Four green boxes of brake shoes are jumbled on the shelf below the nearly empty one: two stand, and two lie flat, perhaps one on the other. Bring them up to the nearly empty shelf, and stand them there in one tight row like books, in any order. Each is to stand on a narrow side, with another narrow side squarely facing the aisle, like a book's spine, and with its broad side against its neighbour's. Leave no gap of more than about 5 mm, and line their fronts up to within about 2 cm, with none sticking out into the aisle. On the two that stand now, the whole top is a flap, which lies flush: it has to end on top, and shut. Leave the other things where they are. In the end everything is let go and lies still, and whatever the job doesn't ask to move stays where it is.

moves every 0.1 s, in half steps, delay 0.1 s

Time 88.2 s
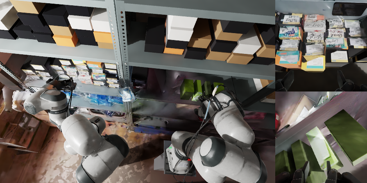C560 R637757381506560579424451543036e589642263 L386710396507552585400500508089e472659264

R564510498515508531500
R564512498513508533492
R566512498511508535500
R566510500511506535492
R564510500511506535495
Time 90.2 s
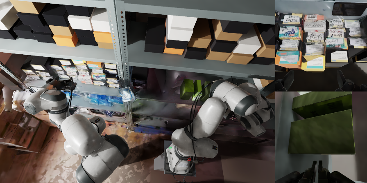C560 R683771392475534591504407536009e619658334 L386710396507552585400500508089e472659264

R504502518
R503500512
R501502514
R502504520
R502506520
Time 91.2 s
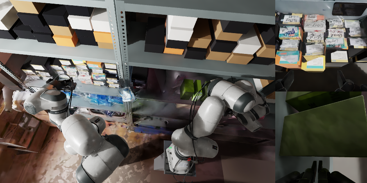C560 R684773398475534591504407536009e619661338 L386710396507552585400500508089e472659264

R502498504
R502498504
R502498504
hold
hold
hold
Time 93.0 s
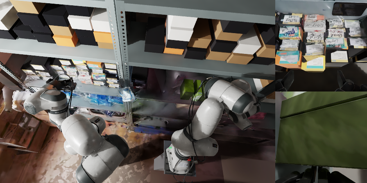C560 R667774402476533591504406535009e612655335 L386710396507552585400500508089e472659264

R458500502
R470498501
R476498502
R476498502
R472500502
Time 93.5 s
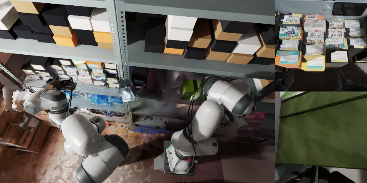C560 R661774402476533591504406535009e609652332 L386710396507552585400500508089e472659264

R476500502
R484500499
R482500500e499490484
R478500500
R476500502
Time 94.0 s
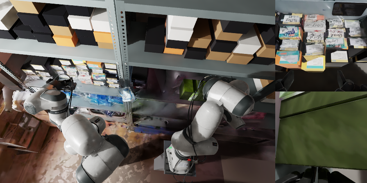C560 R658774403476533591504406535009e608651331 L386710396507552585400500508089e472659264

R482500500
R488500501
R492500501
R492500501
R492500499
R492500499
R494500501
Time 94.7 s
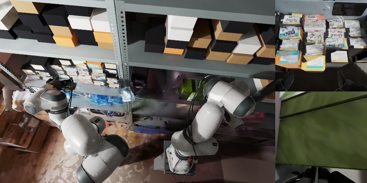C560 R656774403476533591504406535009e608650329 L386710396507552585400500508089e472659264

hold
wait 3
R510494495
R519488492
R530472473500500500509
R532460457500500500509
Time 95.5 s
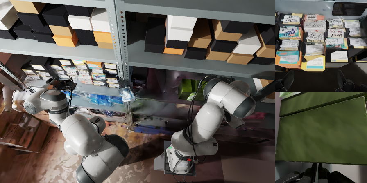C560 R659771400476533591504407535014e607648324 L386710396507552585400500508089e472659264

R525454444500500500520
R517456442500502500513
R511460441500502500524
R511458441500500500514
R511456439500500500523
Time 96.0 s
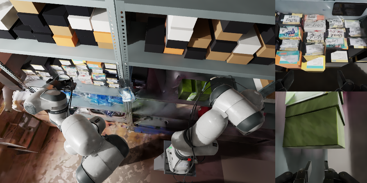C560 R662761387476533591504406535039e607643309 L386710396507552585400500508089e472659264

R513458441500500500514
R511460439500500500520
R511460439500500500515
R511458441500502500536
R511458439500502500531
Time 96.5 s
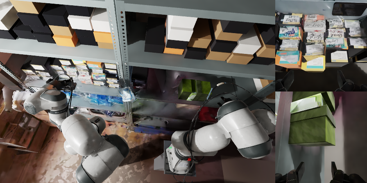C560 R664750373476533591504406535067e604639287 L386710396507552585400500508089e472659264

R509462445498500500523
R508468451498500502513e472504450
R506484475e484500483
R501498490
hold
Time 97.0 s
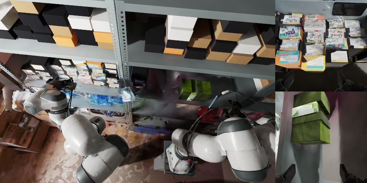C560 R666744364476533591504406535089e598640272 L386710396507552585400500508089e472659264

R504502498
R506500497
R506500497
R504500498
hold
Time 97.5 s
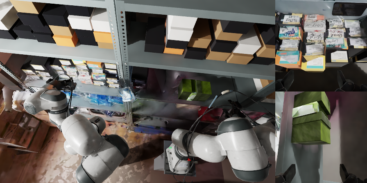C560 R666744364476533591504407535089e598640273 L386710396507552585400500508089e472659264

hold
hold
hold
hold
hold
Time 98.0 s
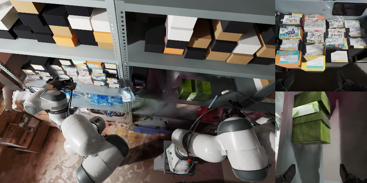C560 R666744364476533591505406535089e598640273 L386710396507552585400500508089e472659264

hold
hold
hold
hold
hold
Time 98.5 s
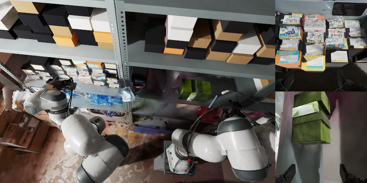C560 R666744364476533591505406535089e598640273 L386710396507552585400500508089e472659264

hold
hold
hold
hold
hold
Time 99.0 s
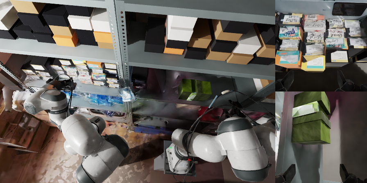C560 R666744364476533591505406535089e598640273 L386710396507552585400500508089e472659264

done
